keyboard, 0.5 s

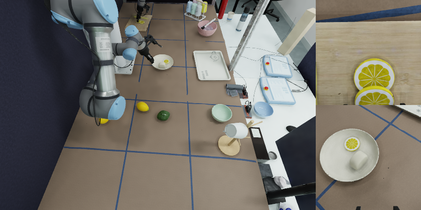R -57 818 974, 33 91 24, 58 0 -81, 48. L -222 961 1833, -24 97 5, -21 0 -98, 75. Camera 1000, 0 82 57, 100 0 0

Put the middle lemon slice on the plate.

R> x1 L> f4 x30
